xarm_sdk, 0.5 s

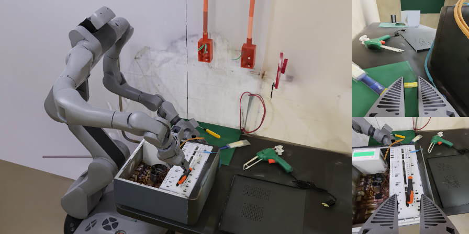R 506 -324 252, 7 48 -87, 99 -13 0, 58. L 535 63 16, 83 -26 -50, -30 -95 0, 34. Camera 909 -1460 1325, -28 77 -56, 94 34 0
right.set_servo_cartesian([506.4, -323.5, 252.4, 179.9, -29.1, 82.5])
right.set_gripper_position(412)
left.set_servo_cartesian([534.7, 63.5, 16.2, 180.0, -60.0, -17.4])
left.set_gripper_position(238)

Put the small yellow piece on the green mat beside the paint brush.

right.set_servo_cartesian([506.4, -323.6, 252.4, 179.8, -29.1, 82.5])
right.set_gripper_position(427)
left.set_servo_cartesian([534.5, 82.1, 32.4, 180.0, -59.9, -17.4])
left.set_gripper_position(231)
